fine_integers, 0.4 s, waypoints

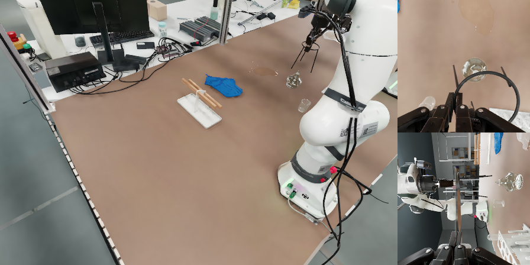R 384 -338 240, -26 97 0, 0 0 -100, 3. L 381 30 251, -1 0 -100, 19 -98 -1, 7. Camera -54 1136 774, 47 -45 -76, -63 -77 7
38414,-33822,24018,-15620,-2027,2065,274,38104,2953,25104,-31216,-3026,83,747

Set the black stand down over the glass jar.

38404,-33883,23994,-15616,-1951,1931,44,38104,2953,19104,-31237,-3164,96,1
